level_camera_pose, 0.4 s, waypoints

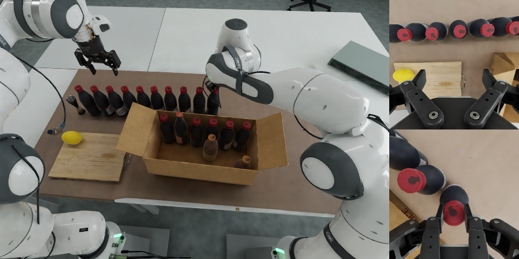R 86 676 634, -12 98 13, 77 0 64, 31. L -360 538 591, -1 100 -1, 100 0 -9, 88. Camera 871, -1 85 52, 100 1 0
R521669408488598513577500564031 L410635398499600499600500491088

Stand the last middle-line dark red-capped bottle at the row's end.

R522669408489598513577500564000 L410635398500600499600500491088
